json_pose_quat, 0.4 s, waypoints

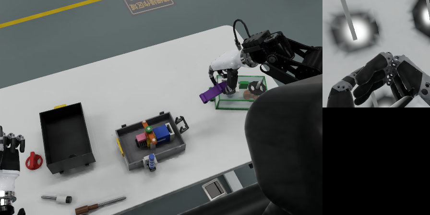R 453 -227 187, -22 47 -85, 97 22 -13, 31, tips -68 112 187, -76 167 204, -73 119 151, -92 124 140, -112 129 130. L 464 366 343, 48 -20 86, 87 26 -42, 39, tips 48 110 185, 52 184 195, 53 126 143, 74 131 135, 94 134 126. Camera -26 173 968, 51 -22 -83, -39 -92 0
{"right": {"position": [0.453, -0.227, 0.187], "rotation": [0.244, -0.613, -0.742, -0.115], "gripper": 0.031, "thumb": [-0.068, 0.112, 0.187], "index": [-0.076, 0.167, 0.204], "middle": [-0.073, 0.119, 0.151], "ring": [-0.092, 0.124, 0.140], "little": [-0.112, 0.129, 0.130]}, "left": {"position": [0.464, 0.366, 0.343], "rotation": [0.749, -0.074, 0.258, -0.606], "gripper": 0.039, "thumb": [0.048, 0.110, 0.185], "index": [0.052, 0.184, 0.195], "middle": [0.053, 0.126, 0.143], "ring": [0.074, 0.131, 0.135], "little": [0.094, 0.134, 0.126]}}

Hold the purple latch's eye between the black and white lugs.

{"right": {"position": [0.454, -0.226, 0.188], "rotation": [0.243, -0.613, -0.742, -0.118], "gripper": 0.000}, "left": {"position": [0.462, 0.395, 0.323], "rotation": [0.742, -0.212, 0.185, -0.609], "gripper": 0.044, "thumb": [0.049, 0.110, 0.185]}}
